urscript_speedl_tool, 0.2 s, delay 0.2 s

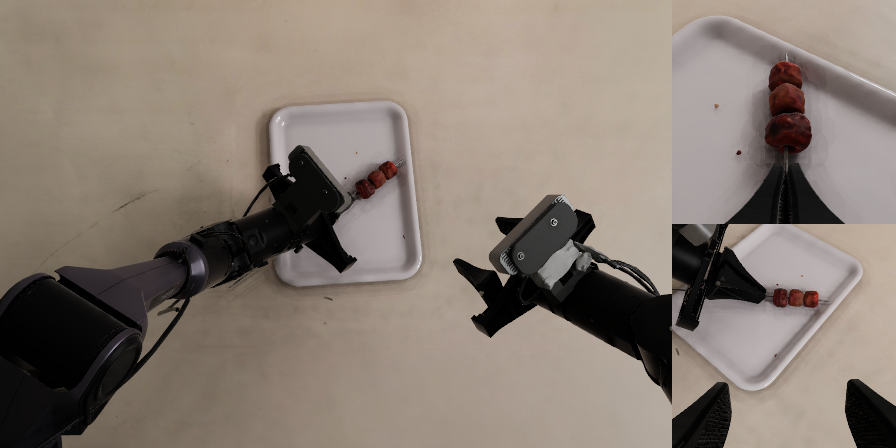R 165 722 195, -52 67 53, 72 0 70, 61. L 9 860 296, 62 62 48, 61 0 -79, 2. Camera 883, 0 96 29, 100 0 0

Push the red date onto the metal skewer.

speedl(in_tool([0.000, 0.000, 0.000, 0.00, 0.00, 0.00]), a=5) # right
rq_move(97) # right
speedl(in_tool([-0.008, -0.001, 0.003, 0.00, 0.00, 0.00]), a=5) # left
rq_move(255) # left
